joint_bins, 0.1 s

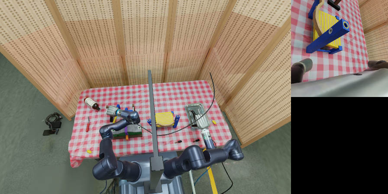R joints 7 -76 5 -83 -94 94 1, 357 -337 209, 54 64 -55, 74 -5 67, 96, tips -15 68 141, -24 151 148, -30 76 98, -43 78 82, -58 81 72. L joints -67 -108 -65 -75 -3 112 53, 504 245 174, 61 -21 -76, 33 94 0, 18, tips -4 93 113, 16 109 145, 17 78 90, 32 83 76, 51 85 69. Camera -151 23 1282, 56 -2 -83, -7 -100 -2

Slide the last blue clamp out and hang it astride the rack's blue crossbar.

128 128 128 128 128 128 128 255 128 128 128 128 128 128 128 128 128 128 128 128 128 128 128 124 126 126 137 127 127 127 0 128 128 128 128 128 128 128 128 128 128 128 128 128 128 128
